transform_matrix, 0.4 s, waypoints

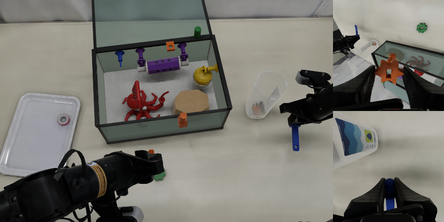R 302 -337 91, 2 23 -97, -3 -97 -23, 14. L 147 50 284, 39 -53 -75, 8 83 -55, 47. Camera 3 4 852, 40 1 -92, -2 -100 -1
right matrix: 0.999 -0.026 0.023 0.302 -0.031 -0.974 0.226 -0.337 0.016 -0.227 -0.974 0.091; gripper: 0.014
left matrix: -0.916 0.082 0.393 0.147 -0.155 0.832 -0.533 0.050 -0.371 -0.549 -0.749 0.284; gripper: 0.047

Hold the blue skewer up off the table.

right matrix: 0.973 -0.228 0.029 0.279 -0.222 -0.901 0.372 -0.282 -0.058 -0.369 -0.928 0.104; gripper: 0.000
left matrix: -0.929 0.090 0.359 0.146 -0.124 0.839 -0.530 0.036 -0.349 -0.537 -0.768 0.290; gripper: 0.002
